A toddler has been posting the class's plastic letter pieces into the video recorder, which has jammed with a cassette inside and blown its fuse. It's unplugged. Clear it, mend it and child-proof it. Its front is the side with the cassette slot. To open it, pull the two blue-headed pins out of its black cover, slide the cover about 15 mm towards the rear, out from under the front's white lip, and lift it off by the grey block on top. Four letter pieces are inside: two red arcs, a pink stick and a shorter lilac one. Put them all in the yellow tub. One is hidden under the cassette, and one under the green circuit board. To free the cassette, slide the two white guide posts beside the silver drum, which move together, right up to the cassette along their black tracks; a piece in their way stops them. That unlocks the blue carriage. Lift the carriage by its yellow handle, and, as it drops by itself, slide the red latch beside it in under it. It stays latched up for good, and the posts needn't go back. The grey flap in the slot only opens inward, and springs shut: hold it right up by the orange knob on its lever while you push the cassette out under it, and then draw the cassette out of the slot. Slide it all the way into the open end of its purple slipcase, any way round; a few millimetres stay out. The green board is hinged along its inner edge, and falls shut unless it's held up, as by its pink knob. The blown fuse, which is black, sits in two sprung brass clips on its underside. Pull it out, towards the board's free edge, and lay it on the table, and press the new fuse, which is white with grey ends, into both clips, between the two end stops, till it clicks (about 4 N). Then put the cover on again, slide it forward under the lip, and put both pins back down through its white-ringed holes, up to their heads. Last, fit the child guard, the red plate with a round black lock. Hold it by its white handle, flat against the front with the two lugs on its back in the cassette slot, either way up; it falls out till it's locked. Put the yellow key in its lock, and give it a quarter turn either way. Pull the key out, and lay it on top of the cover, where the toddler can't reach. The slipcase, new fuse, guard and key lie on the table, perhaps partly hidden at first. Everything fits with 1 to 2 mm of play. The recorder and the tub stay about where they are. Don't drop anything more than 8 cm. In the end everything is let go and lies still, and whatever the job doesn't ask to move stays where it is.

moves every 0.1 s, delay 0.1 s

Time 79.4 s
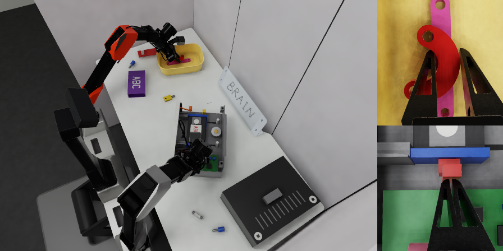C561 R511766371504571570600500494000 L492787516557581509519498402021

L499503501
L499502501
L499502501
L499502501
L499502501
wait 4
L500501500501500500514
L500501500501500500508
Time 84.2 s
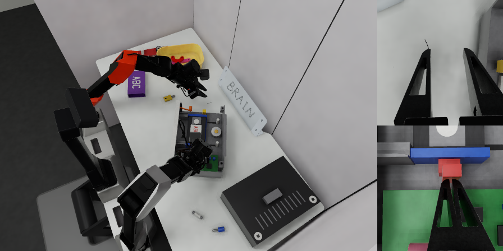C561 R511766371504571570600500494000 L524763440571570504504501400029

L510505473500503498500
L513504469500504496500
L514506464500504496500
L509506471500503497500
L510507472499504497500
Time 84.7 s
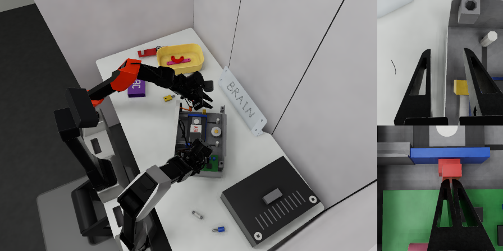C561 R511766371504571570600500494000 L530763425576565499498501400029

L511507472499504497500
L511508472499504496500
L509509474500503497500
L506513485
L506516493
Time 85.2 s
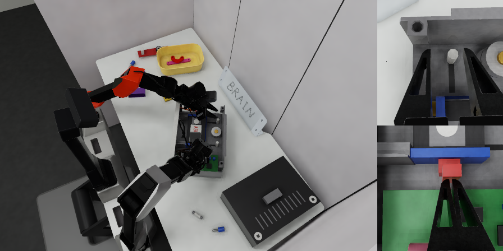C561 R511766371504571570600500494000 L535765414580560495493501400029

L506516497
L505514498
L504511499
L504510499499500500500
L504509499
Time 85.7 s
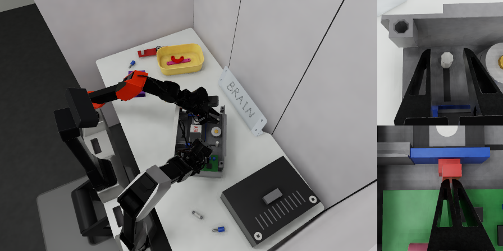C561 R511766371504571570600500494000 L537770412579561494492501400029

L503509499
L502509499
L501506499
L500504499
hold
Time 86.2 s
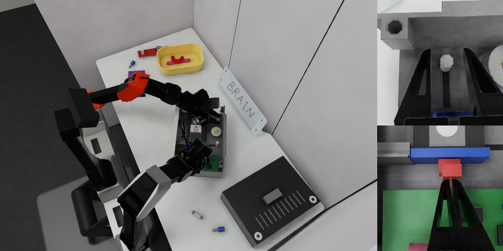C561 R511766371504571570600500494000 L538772412580560494492501400029

hold
L502502502500500500494
L503503504500500500494
L503504503500500501488
L501503503500500501488
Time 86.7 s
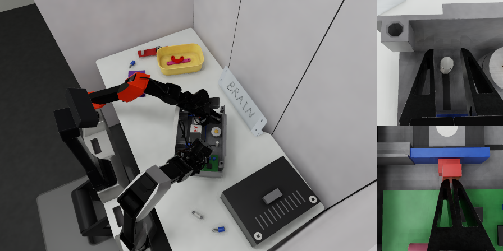C561 R511766371504571570600500494000 L539772412580560494492500400021

L501503501500500500490
L500503501500500500492
L499503502501499501493
L499503502501499501495
L500503502501500501495
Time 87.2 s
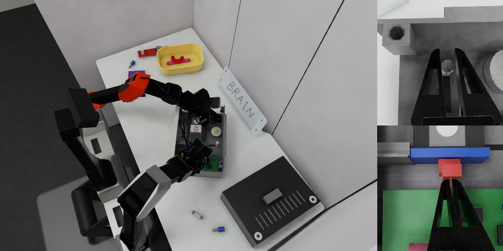C561 R511766371504571570600500494000 L539772412580559493492500400012

L500501502500500500504
L500502502
L500502502
hold
hold
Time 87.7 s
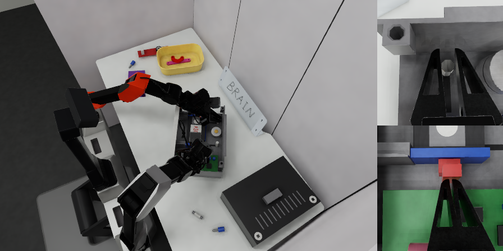C561 R511766371504571570600500494000 L539772412580559493492500400012

hold
L493501500500500503500
L486501498501500505500
L487501499501500504500
L487501499501500505500
L486501498500500505500
L486501499500500505500
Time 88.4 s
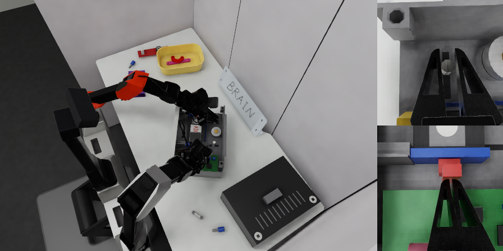C561 R511766371504571570600500494000 L535772412577563494492500400012

L490501498500500504500
L491501498500500503500
L491501498500500503500
L489501498500500504500
L489501498500500504500
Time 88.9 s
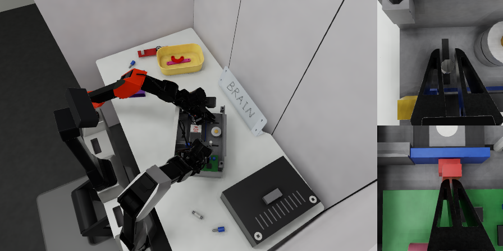C561 R511766371504571570600500494000 L532772412575566494492500400012

L490501498500500504500
L493501498
L496501497
L497501497
L497501497
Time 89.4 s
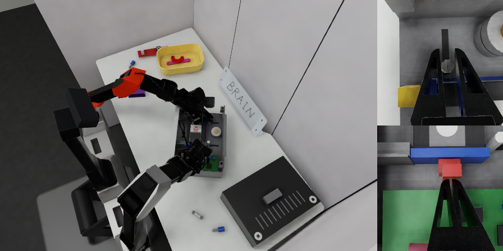C561 R511766371504571570600500494000 L530773413573568494492500400012

L497502497
L497501497
L498501498
L498501499
L498501500
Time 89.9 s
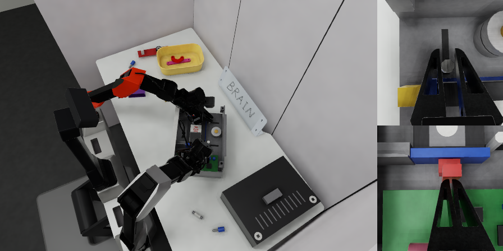C561 R511766371504571570600500494000 L530773413573568494492500400012

L498501500
L498501500
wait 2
L498501500
L498501500
L498501500
hold
L497490500500500501519
L496479500500500500519
L499474507500499498512
L500476513500498498500
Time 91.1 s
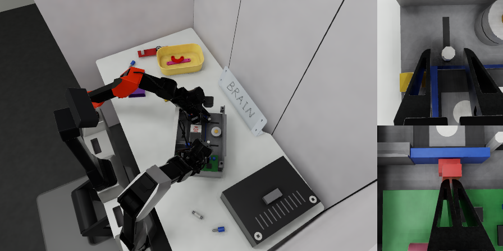C561 R511766371504571570600500494000 L527772413569572495493500400029

L502482510500499497500
L503484512499499496500
L501487513499500497500
L500487516
L500487518501499497500
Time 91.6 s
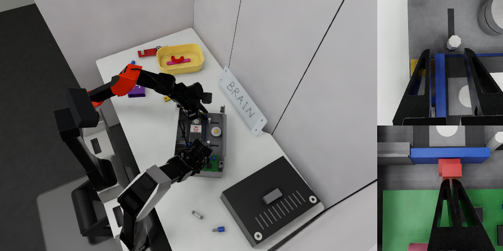C561 R511766371504571570600500494000 L523769416566575494492499400030

L501487515500500497500
L503487508499501496500
L503487505499501496500
L503487506500501496500
L504487505499501496500
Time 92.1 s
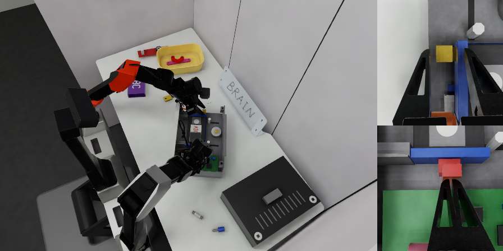C561 R511766371504571570600500494000 L521769422564577496494500400030

L505489503499501496500
L506489501500501495500
L507490500500501495500
L507489499499501495500
L508489499499501495500
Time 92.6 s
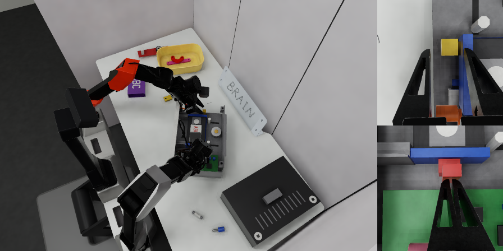C561 R511766371504571570600500494000 L519769423563578496494500400030

L508489499499501495500
L505492500500501496500
L503495501
L501497501
hold
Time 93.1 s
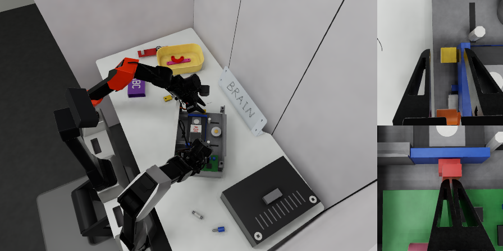C561 R511766371504571570600500494000 L521766423566575495493500400030

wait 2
L502504498
L502507497
L502509497
L501510497
L502509497
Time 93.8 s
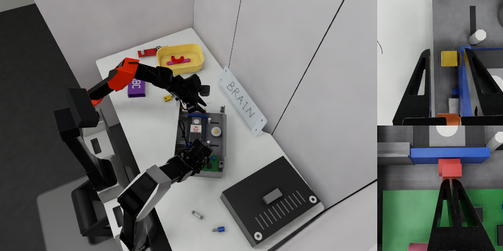C561 R511766371504571570600500494000 L522767423567574495493500400030

L502510497
L501510496500501501500
L500508497
L500505497
L500502498
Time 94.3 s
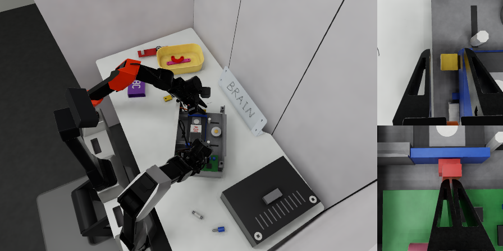C561 R511766371504571570600500494000 L523769423567574495493500400030

L500502498
L500502498
L500502498
L499502498
L499501498
hold
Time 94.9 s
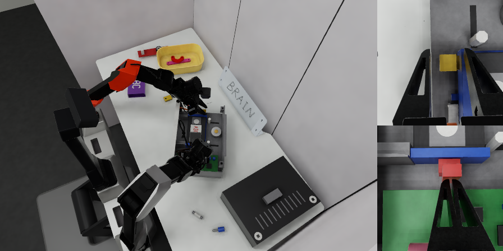C561 R511766371504571570600500494000 L523770422567574495492500400030

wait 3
L500503501
L499505501
L499504501
hold
hold
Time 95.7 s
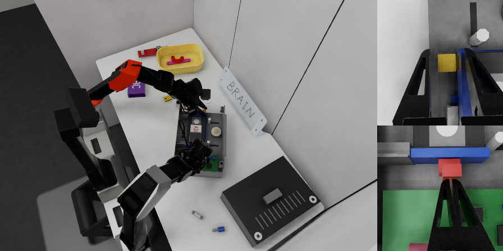C561 R511766371504571570600500494000 L523771422567574495492500400030

hold
L500500501500500500470
L500500500500500500470
L500500499500500500485
L500500500500500500485
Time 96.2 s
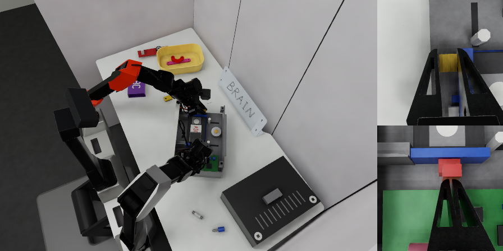C561 R511766371504571570600500494000 L523772422567574495492500400016

L500499500500500500485
hold
L500492500
L499484500
L500479500
L500476500
L500484500
L500493500
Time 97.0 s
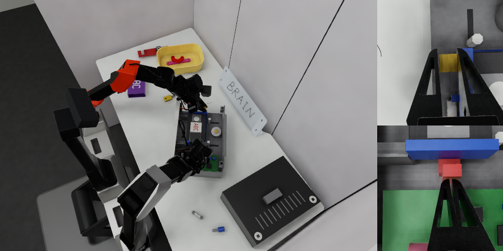C561 R511766371504571570600500494000 L523765422566575495492500400016

L500497500
L500497500
L500497500
L500497500
L500497500
L500497500
L500497500
L500497500
L500498500
hold
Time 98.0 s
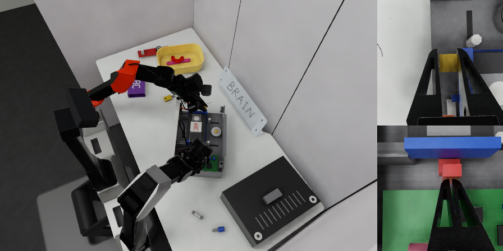C561 R511766371504571570600500494000 L523765422566575495492500400016

hold
L500496500
L500493500
L500495500
hold
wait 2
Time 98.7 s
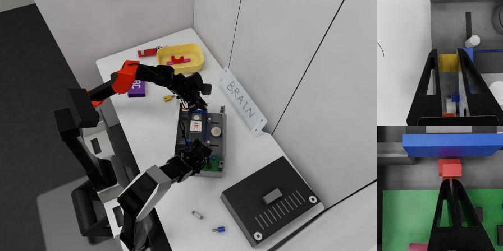C561 R511766371504571570600500494000 L523763422566575495492500400016

hold
R501500505
R501500509501499500500
R501501511
R501501510
R501500507
